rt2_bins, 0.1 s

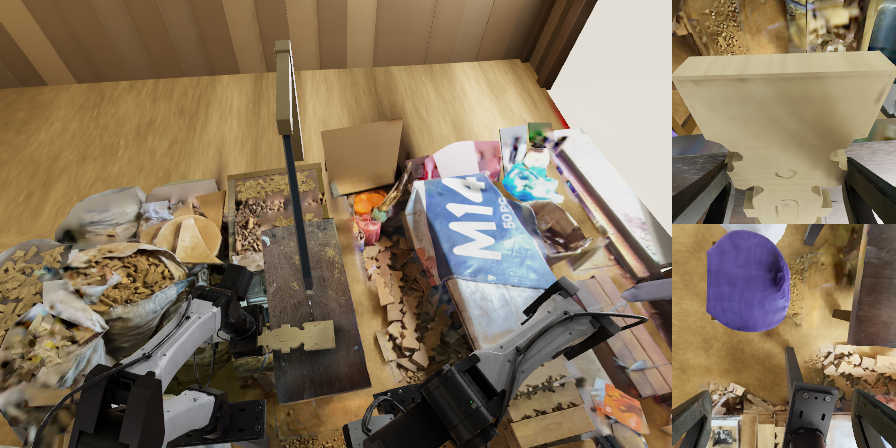R -78 -85 201, -4 24 -97, 99 17 0, 81. L 165 173 37, -1 -25 -97, 100 0 -1, 66. Camera -127 2 916, 57 -4 -82, -9 -100 -2

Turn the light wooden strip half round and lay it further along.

0 128 128 128 128 128 128 43 128 128 128 128 128 128 131
